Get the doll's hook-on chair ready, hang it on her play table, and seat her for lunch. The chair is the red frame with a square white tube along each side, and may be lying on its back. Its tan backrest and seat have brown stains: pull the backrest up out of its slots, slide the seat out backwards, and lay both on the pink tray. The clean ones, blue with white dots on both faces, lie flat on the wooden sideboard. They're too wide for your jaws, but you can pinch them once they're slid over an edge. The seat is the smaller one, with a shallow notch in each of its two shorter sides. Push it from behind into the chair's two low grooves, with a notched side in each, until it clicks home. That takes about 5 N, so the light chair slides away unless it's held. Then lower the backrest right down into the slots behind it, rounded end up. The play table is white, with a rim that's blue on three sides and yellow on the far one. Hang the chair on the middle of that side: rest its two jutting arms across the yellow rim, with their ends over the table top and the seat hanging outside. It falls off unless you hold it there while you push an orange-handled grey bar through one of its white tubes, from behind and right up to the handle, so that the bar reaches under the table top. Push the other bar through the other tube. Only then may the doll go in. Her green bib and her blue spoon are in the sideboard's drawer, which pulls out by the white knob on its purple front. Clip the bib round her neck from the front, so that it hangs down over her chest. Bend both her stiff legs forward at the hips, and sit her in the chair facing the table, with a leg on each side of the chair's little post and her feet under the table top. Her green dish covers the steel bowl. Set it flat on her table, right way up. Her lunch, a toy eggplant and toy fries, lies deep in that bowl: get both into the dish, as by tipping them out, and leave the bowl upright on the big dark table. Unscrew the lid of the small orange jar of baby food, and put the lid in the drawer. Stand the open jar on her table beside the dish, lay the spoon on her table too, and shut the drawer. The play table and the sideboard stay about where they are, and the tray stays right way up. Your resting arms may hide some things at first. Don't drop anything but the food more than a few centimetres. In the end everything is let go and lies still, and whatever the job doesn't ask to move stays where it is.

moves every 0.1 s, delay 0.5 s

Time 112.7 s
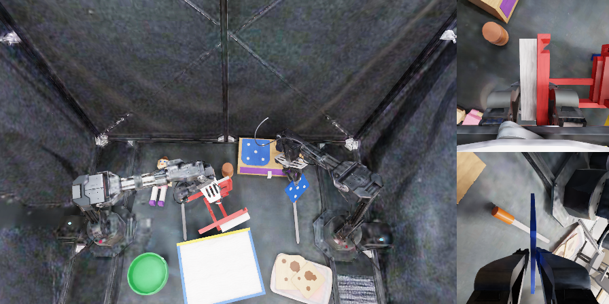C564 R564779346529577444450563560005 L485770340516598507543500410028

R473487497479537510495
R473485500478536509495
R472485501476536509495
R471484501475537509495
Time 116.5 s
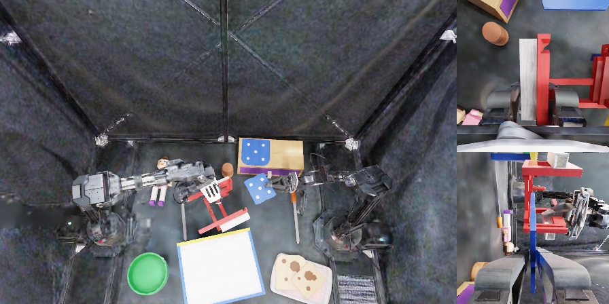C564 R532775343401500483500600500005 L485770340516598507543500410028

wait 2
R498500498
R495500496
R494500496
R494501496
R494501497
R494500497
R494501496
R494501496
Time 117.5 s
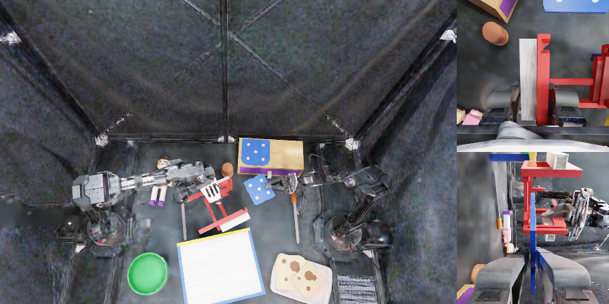C564 R532775343401500483500600499005 L485770340516598507543500410028

R495501497
R494500497
R494501497
R494501496
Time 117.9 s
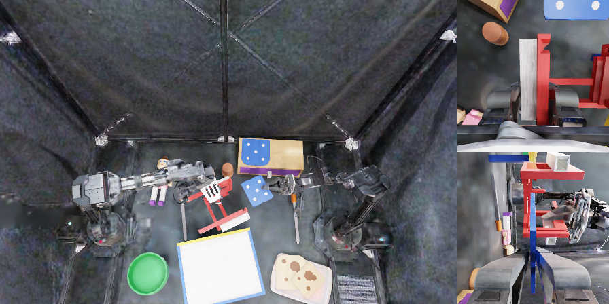C564 R529775341401500483500600499005 L485770340516598507543500410028

R494501496
R493501497
R494500497
R494501496
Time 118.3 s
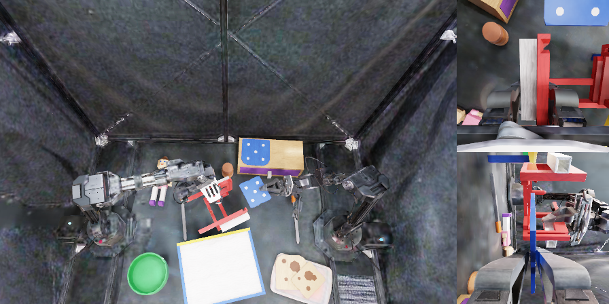C564 R527775340401500483500600499005 L485770340516598507543500410028

R494501497500500500495
R495501496
R494501497
R493501497
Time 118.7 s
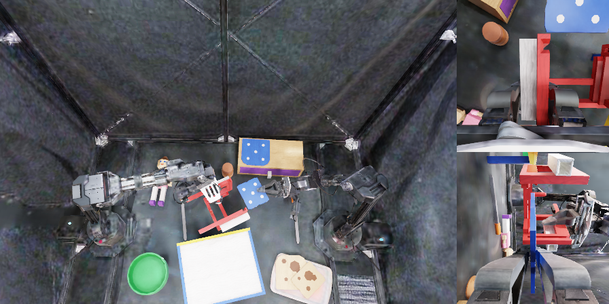C564 R525775338401500483500600498005 L485770340516598507543500410028

R493500498
R493500498
R493500498
R493500499
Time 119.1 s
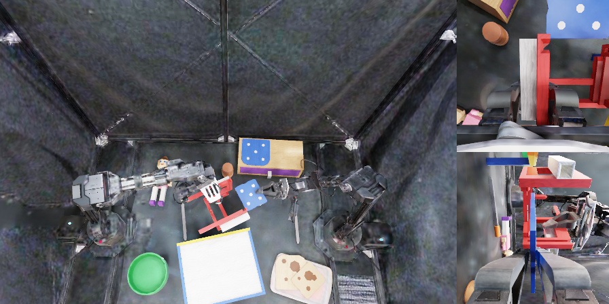C564 R523776337401500483500600498005 L485770340516598507543500410028

R492499499
R491498499
R492499500
R492499499
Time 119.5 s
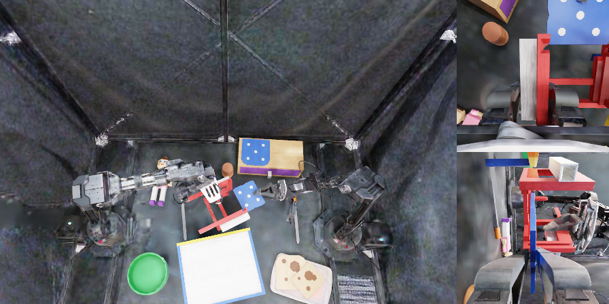C564 R521776336401500483500600498005 L485770340516598507543500410028

R491499500
R492499499
R492498500
R491498499
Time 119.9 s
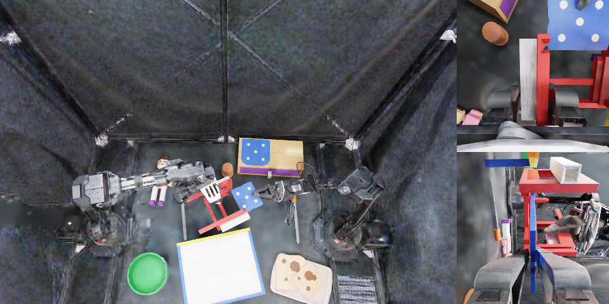C564 R519776334401500483500600497005 L485770340516598507543500410028

R492498499
R492498500
R491498499
R492498499
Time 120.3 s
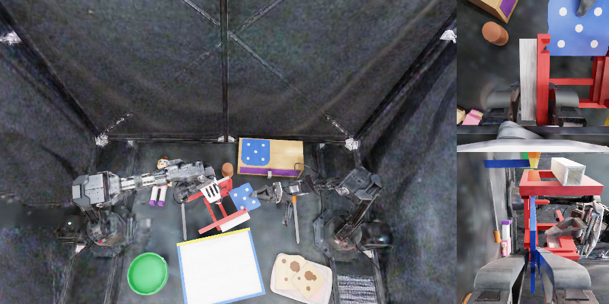C564 R517776334401500483501600497005 L485770340516598507543500410028

R491498499
R491499498
R491499498
R491498498
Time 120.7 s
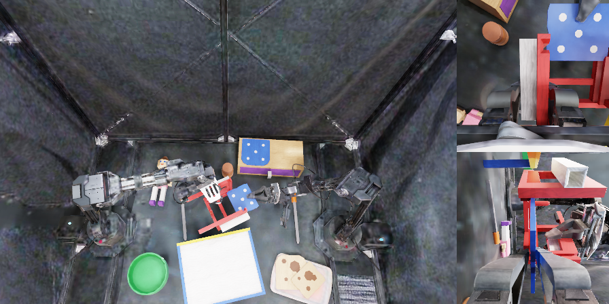C564 R515776333401500483500600497005 L485770340515599507543500410028

R490499497
R492498498
R494498499
R496498500
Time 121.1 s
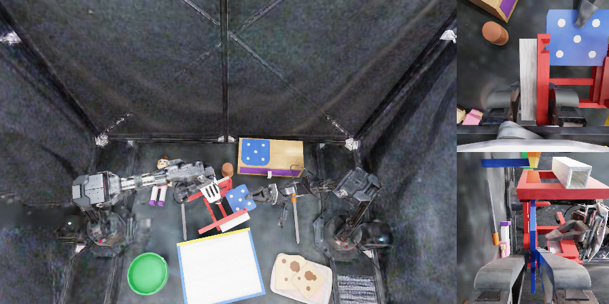C564 R513776332401500484500600497005 L484770340515599507543500410028

R497498500
R497498500
R497498501
R498498501
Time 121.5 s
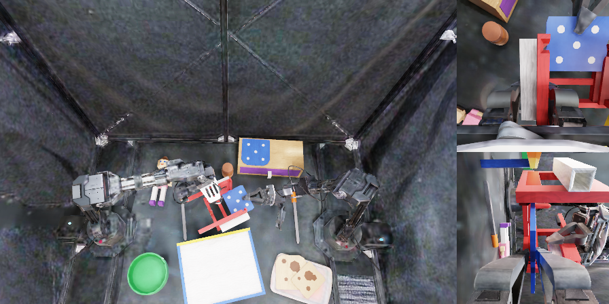C564 R511776331401500483500600497005 L484770340515599507543500410028

R498498501
R497498500
R497498501
R498498501
R498498500
R498498501
R498498501
R498498501
R498498501
R498498501
R498498501
R498499500
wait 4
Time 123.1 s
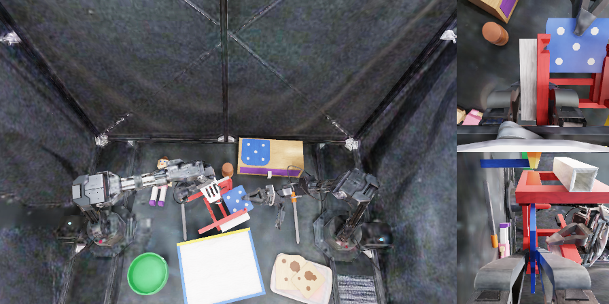C564 R510776331401500483500600498005 L485770340516598507543500410028

hold
R497500498
R494500497
R491499496
R489499496
R489499496
R489499495
R489499495
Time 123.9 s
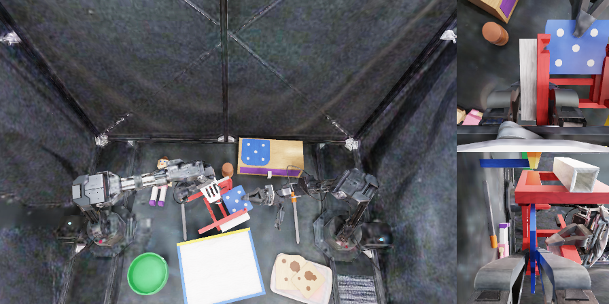C564 R509776331401500483500600498005 L485770340516598507543500410028

R488498493
R488498494
R488498494
R488498494
